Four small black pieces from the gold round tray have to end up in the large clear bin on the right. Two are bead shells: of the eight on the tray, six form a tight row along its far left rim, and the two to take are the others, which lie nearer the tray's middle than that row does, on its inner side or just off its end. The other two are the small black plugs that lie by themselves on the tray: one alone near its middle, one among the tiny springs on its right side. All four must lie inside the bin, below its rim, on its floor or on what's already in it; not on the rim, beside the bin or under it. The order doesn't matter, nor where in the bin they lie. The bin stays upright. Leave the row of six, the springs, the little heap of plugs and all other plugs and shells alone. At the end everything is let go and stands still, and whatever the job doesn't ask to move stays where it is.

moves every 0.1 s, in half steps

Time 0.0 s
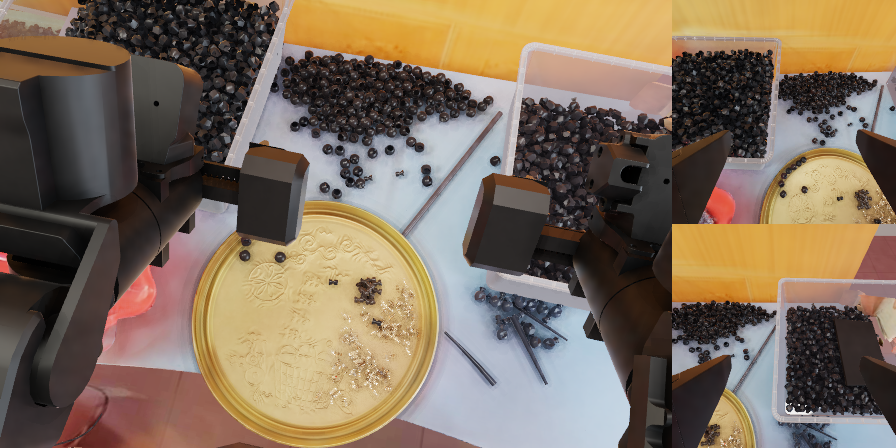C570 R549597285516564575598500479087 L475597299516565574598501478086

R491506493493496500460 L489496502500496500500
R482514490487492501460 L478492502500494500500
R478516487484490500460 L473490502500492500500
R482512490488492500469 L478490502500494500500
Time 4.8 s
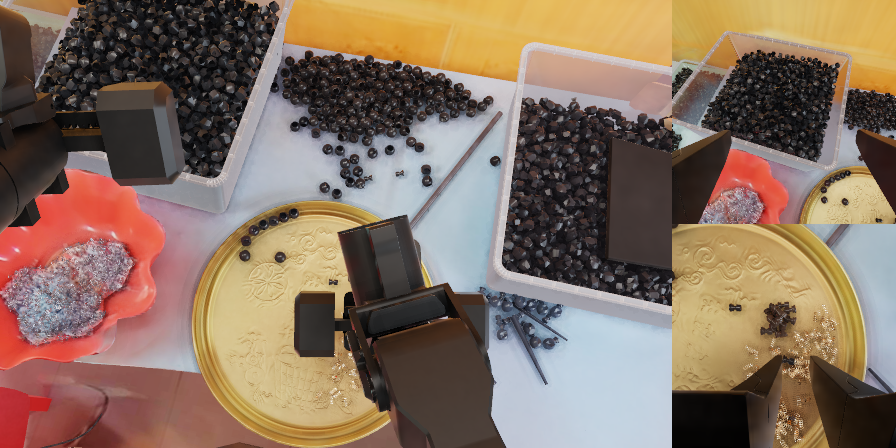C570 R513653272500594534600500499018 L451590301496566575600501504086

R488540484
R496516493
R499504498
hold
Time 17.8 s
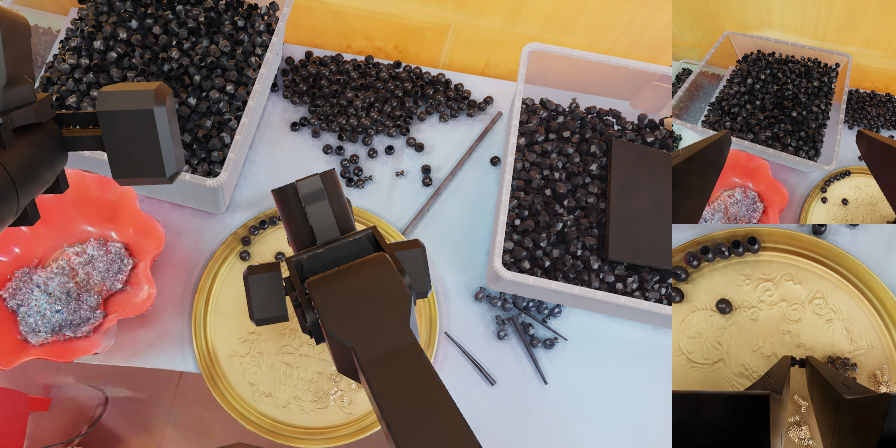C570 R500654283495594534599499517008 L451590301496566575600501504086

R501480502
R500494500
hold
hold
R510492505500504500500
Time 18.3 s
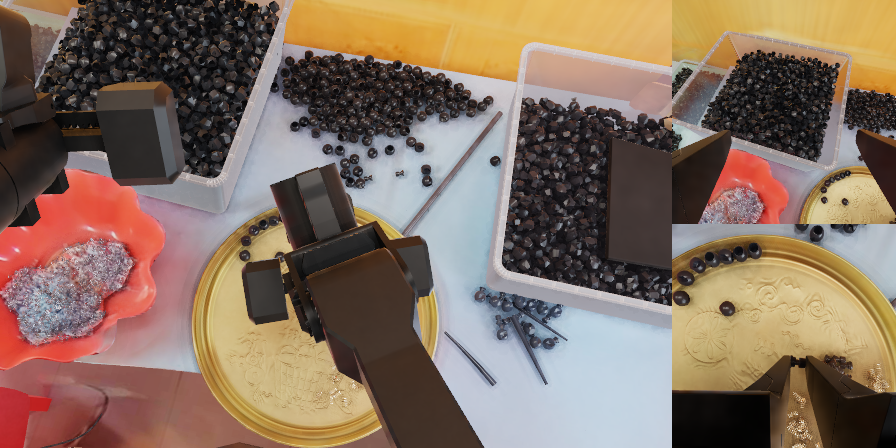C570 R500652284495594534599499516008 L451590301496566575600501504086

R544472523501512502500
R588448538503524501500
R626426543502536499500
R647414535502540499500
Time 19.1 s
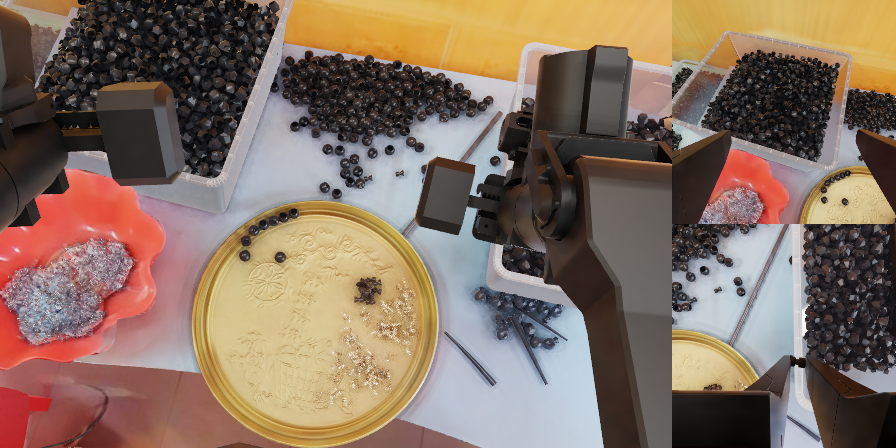C570 R545626291510593535596499473008 L451590301496566575600501504086

R529482494502508499500
R504496500
hold
hold
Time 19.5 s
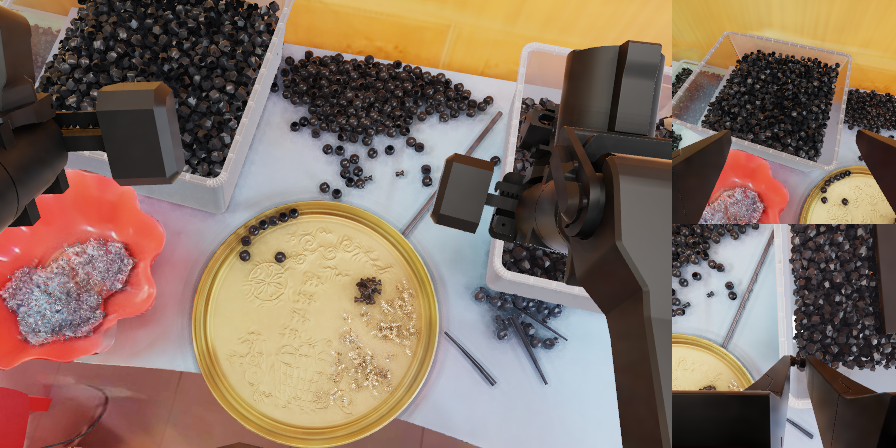C570 R547625291511593535596499472008 L451590301496566575600501504086

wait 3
R510508508498502501500
R539532526490508503500
R575562544484516505500
R603588551479520508500
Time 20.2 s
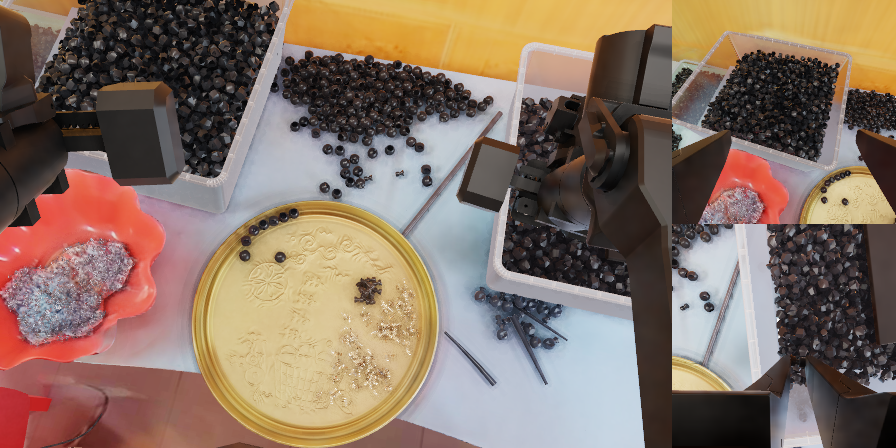C570 R557633296511596527593499464008 L451590301496566575600501504086

R612602543477520509500
R599596529482518509500
R564568513487512505500
R526530505495506503500
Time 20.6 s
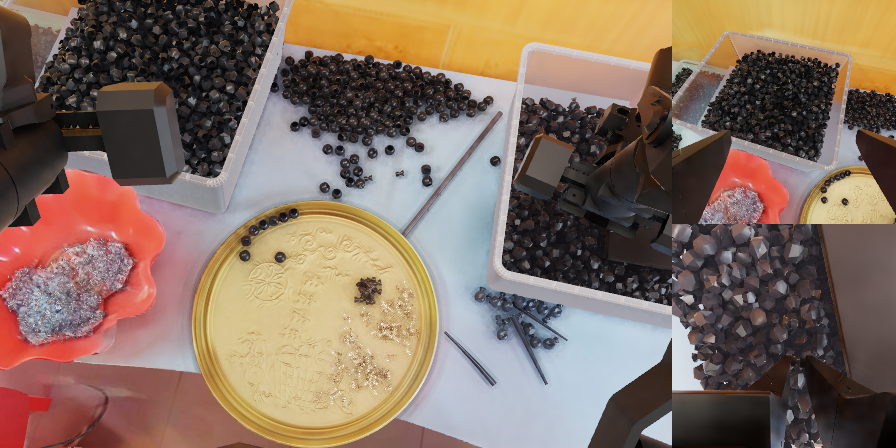C570 R573649301509598515589499454008 L451590301496566575600501504086

R505506501
hold
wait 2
R500500500500500500514
R500500500500500500514
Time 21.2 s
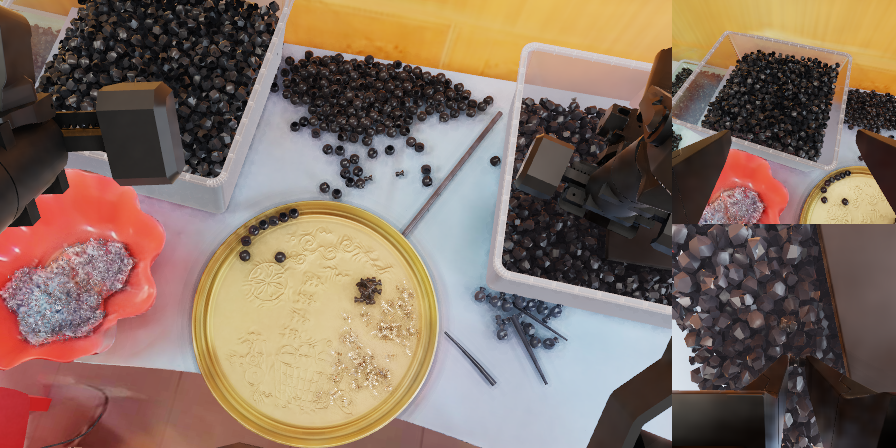C570 R573650301508599515589499454018 L451590301496566575600501504086

R498500501500498500511
hold
hold
hold
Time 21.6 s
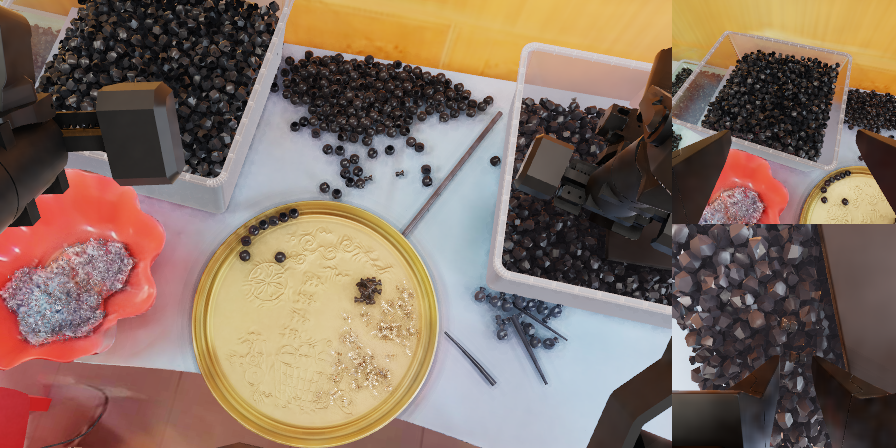C570 R573650301508599515589499455021 L451590301496566575600501504086

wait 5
R474470506507494496500
R413400515522476489500
R363346509534462487500
R381366496532468490500
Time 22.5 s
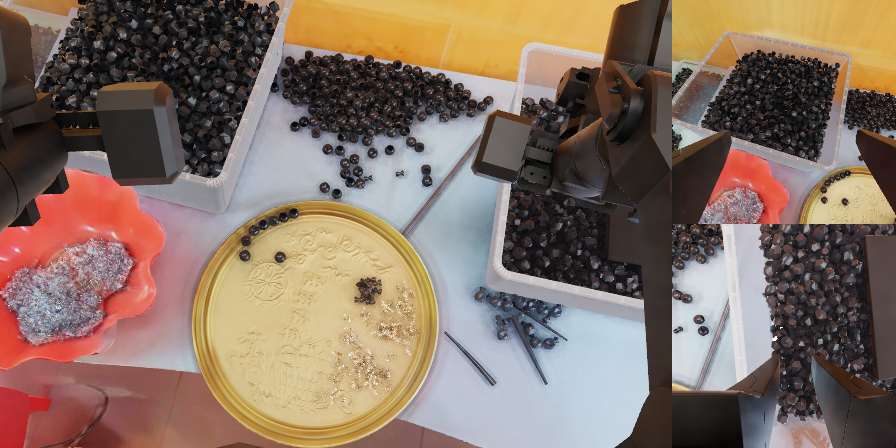C570 R556629303510594532596500471021 L451590301496566575600501504086

R444440492514484496500
R491490496
hold
hold
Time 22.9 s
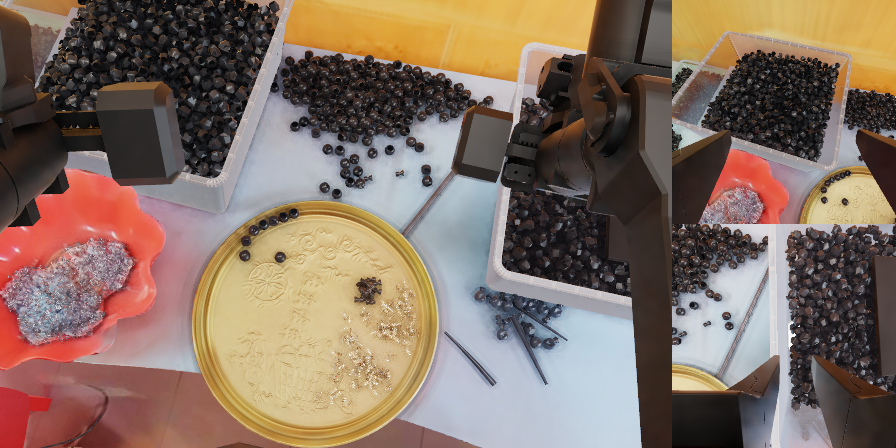C570 R552625303510593536597500475021 L451590301496566575600501504086

hold
hold
R483508503502496499500
R439532515502484499500
R383558523504468500500
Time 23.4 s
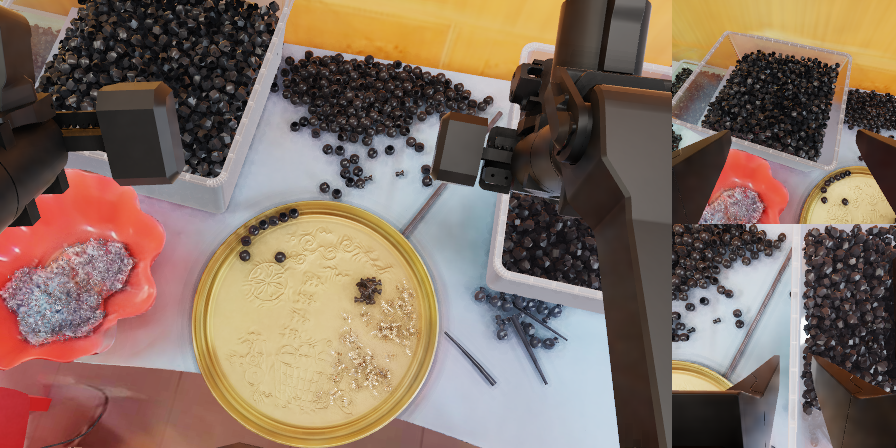C570 R544629305508593537598499482021 L451590301496566575600501504086

R334580518504452500500
R302596497504444500500
R290600469505440501500
R301596444505442501500
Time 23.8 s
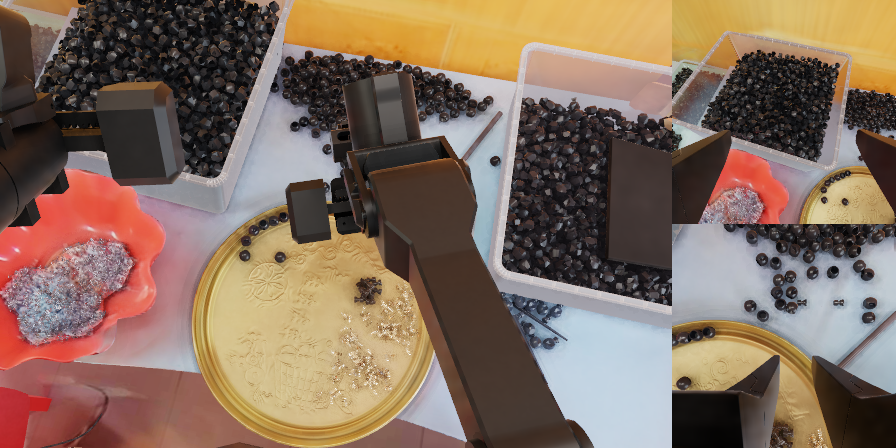C570 R505648302492591540598500520021 L451590301496566575600501504086

R330584430505448501500
R372564430505458501500
R426540451503474501500
R472514480503490501500
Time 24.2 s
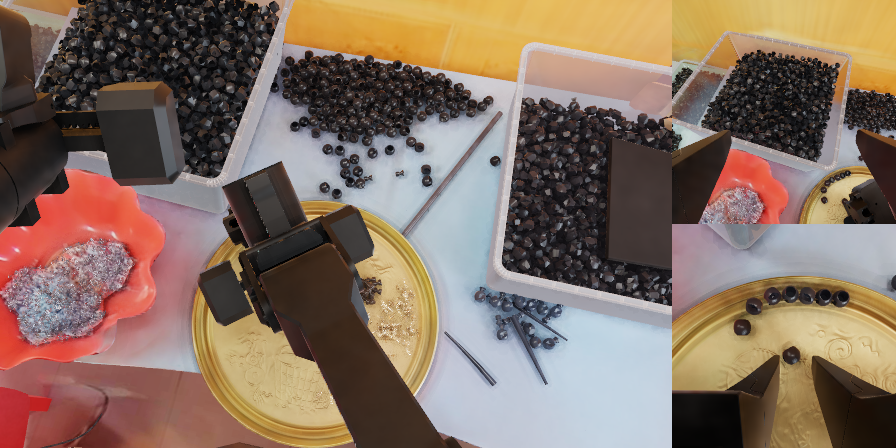C570 R483659291481590539590499544021 L451590301496566575600501504086

R493502497
hold
hold
hold
R501506502
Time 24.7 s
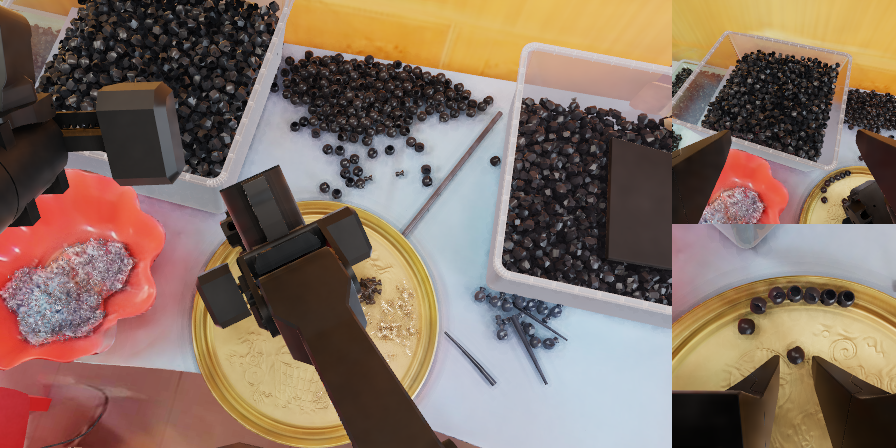C570 R483659291481590540589499545021 L451590301496566575600501504086

R500514504
R500520504
R499516503
R498514501
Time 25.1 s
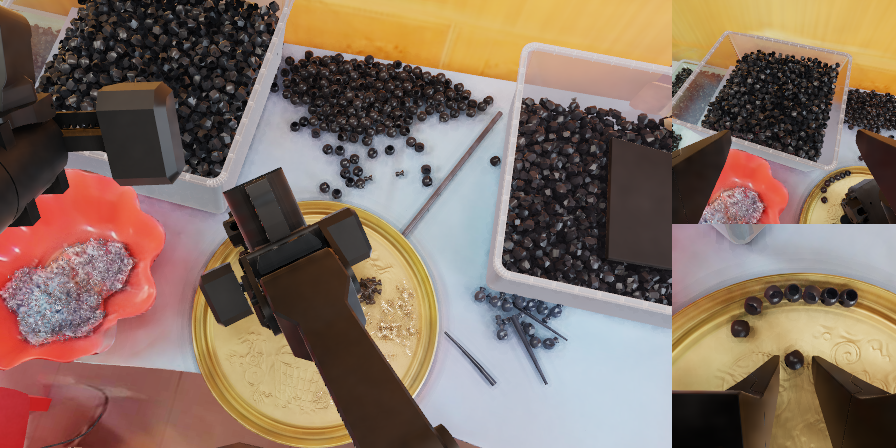C570 R483662292481590540590499544021 L451590301496566575600501504086

R498514501
R499508503
R501504502
R500504500
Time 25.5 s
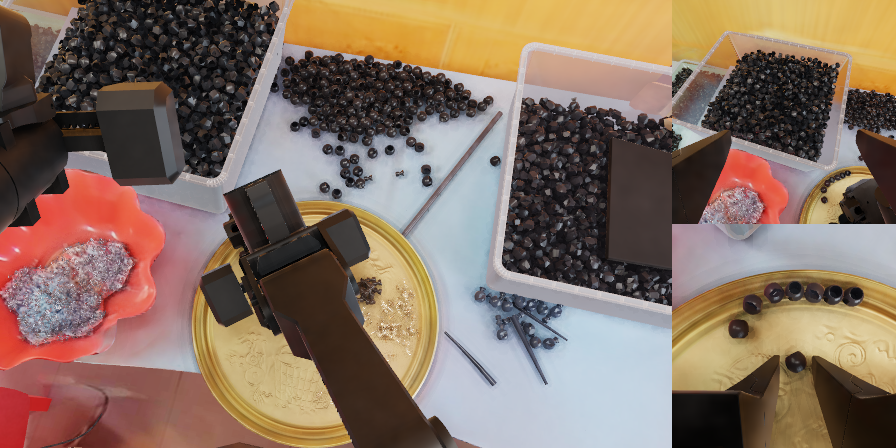C570 R483664292481590540590499544021 L451590301496566575600501504086

R500504500500500500487
R500502500498500501487
hold
hold
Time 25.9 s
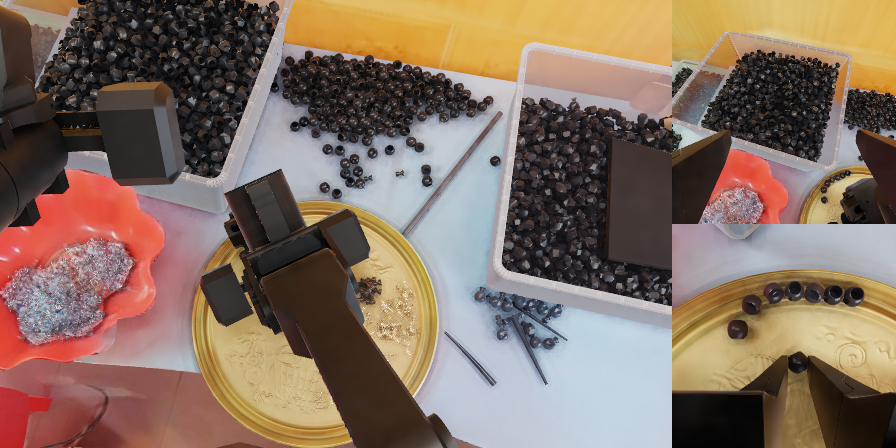C570 R483664292481590539590500544011 L451590301496566575600501504086

hold
hold
R502490499
R502478496
R501468497
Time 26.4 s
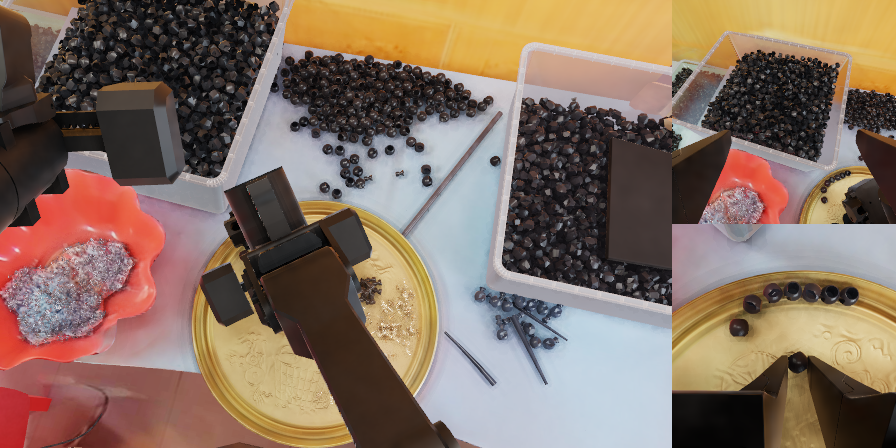C570 R483662291481590539590500544011 L451590301496566575600501504086

R501474497
R500486500
hold
hold
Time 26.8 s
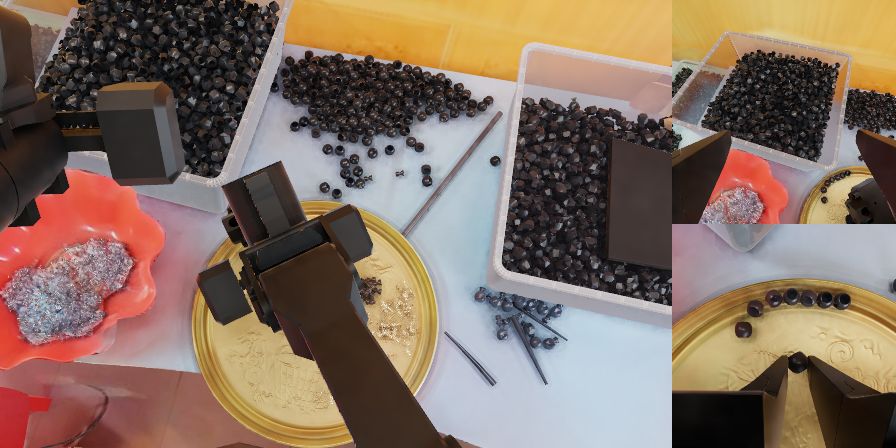C570 R483659291481590539590500544011 L451590301496566575600501504086

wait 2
R511494507500504500500
R551474530499516498500
R605446554499532498500
R654420562497546499500
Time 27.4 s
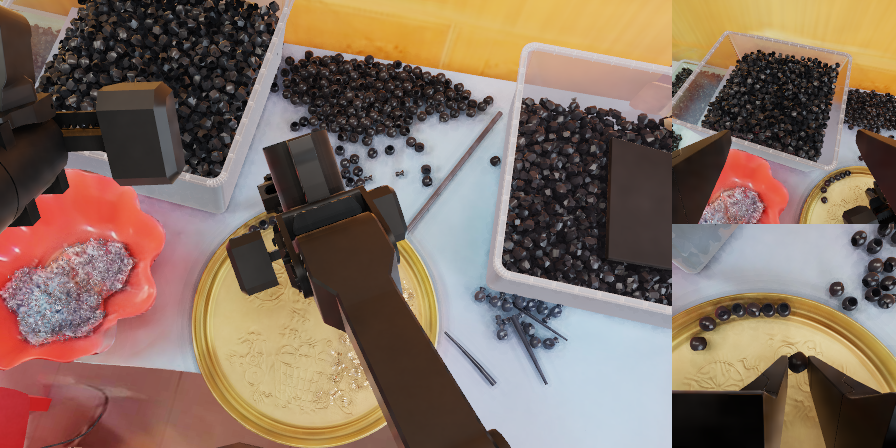C570 R497652298487591540595500531011 L451590301496566575600501504086

R689406550495554499500
R704396529495558499500
R704398502495556499500
R680408478496550500500
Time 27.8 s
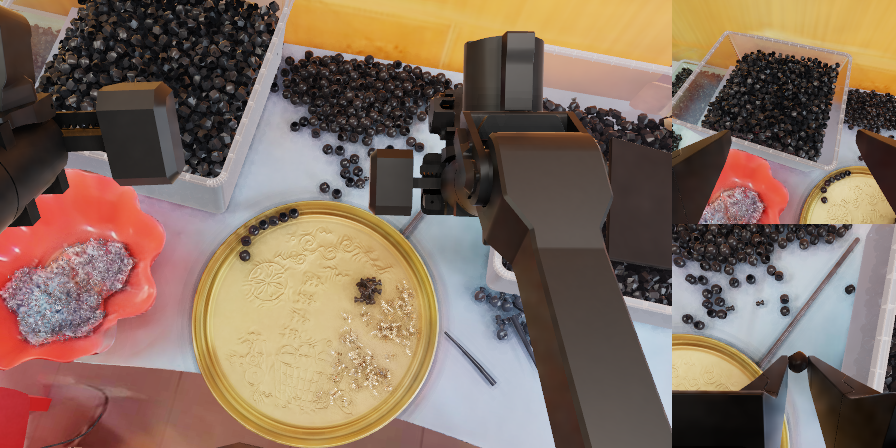C570 R536633302503592539600499493011 L451590301496566575600501504086

R639428468497540502500
R584456473498524501500
R532482488500510500500
R505496497
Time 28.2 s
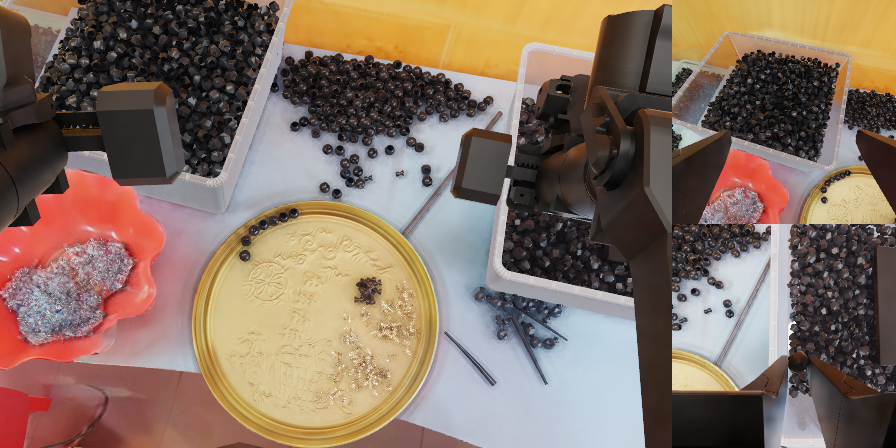C570 R551625298509593537598500478011 L451590301496566575600501504086

hold
hold
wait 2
R528528504494508501500
R587598501476524507500
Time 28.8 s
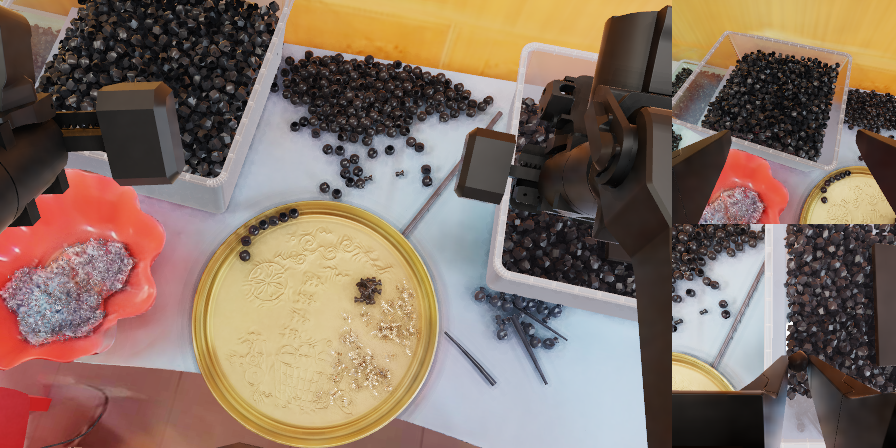C570 R555629299509594533597500474011 L451590301496566575600501504086

R634654487465536512500
R617638477469532511500
R555566486486516504500
R510512497
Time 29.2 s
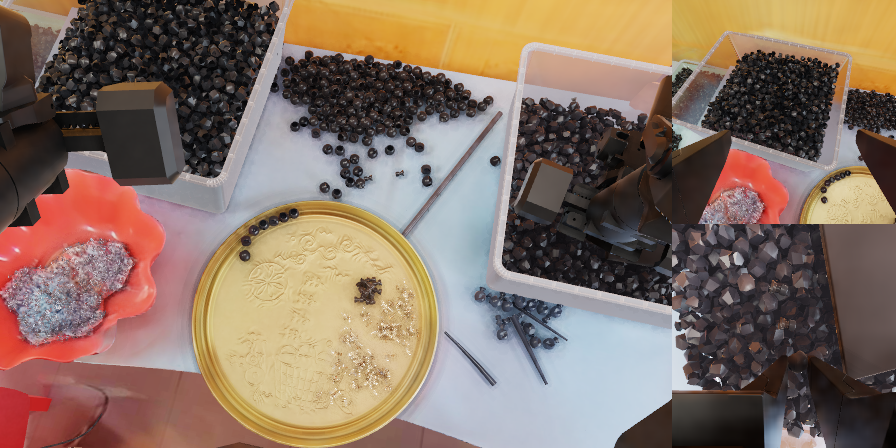C570 R572650295508598516591499458011 L451590301496566575600501504086

R499496503
hold
hold
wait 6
R498500501500500500511
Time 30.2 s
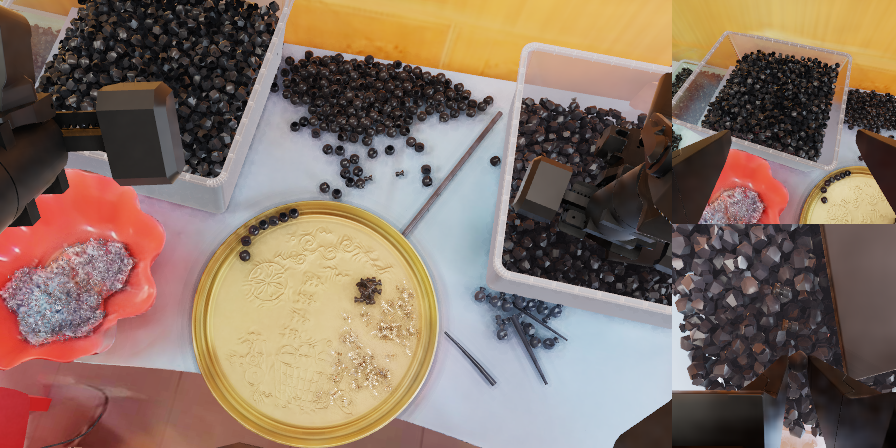C570 R572649296508598516591499458013 L451590301496566575600501504086

R498500501500500500511
R500500500500500500507
hold
hold
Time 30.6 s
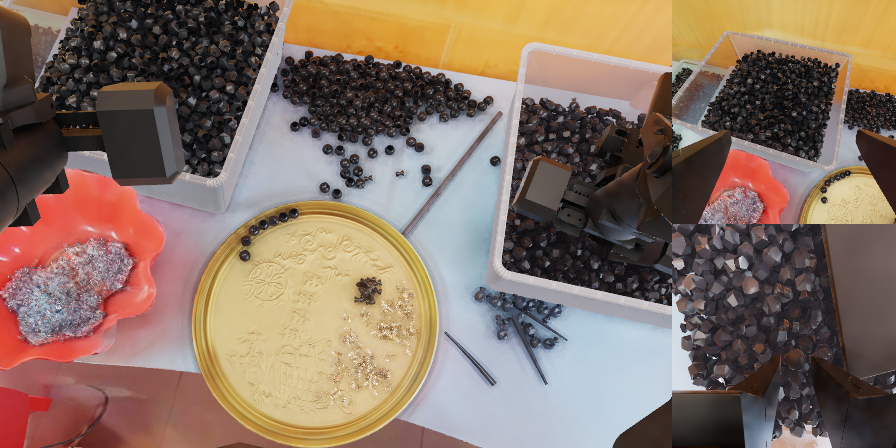C570 R572649296508598516591499458020 L451590301496566575600501504086

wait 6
R471462510508492498500
R404384523524476490500
R348322519538462486500
R367346503536466490500
